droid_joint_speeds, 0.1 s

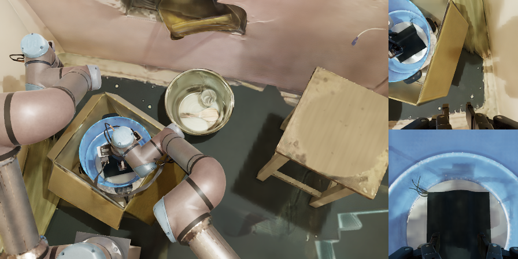R joints 138 10 41 -146 -78 117, 391 395 -469, -9 18 -98, 93 37 -2, 56. L joints 103 -40 98 -147 -89 22, 588 585 -158, 0 0 -100, 14 99 0, 26. Camera 96 40 1369, 24 3 -97, 14 -99 0

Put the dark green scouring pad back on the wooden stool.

[0.00, 0.02, -0.02, 0.00, 0.00, 0.00, 0.36, 0.00, 0.00, 0.00, 0.00, 0.00, 0.00, 0.70]
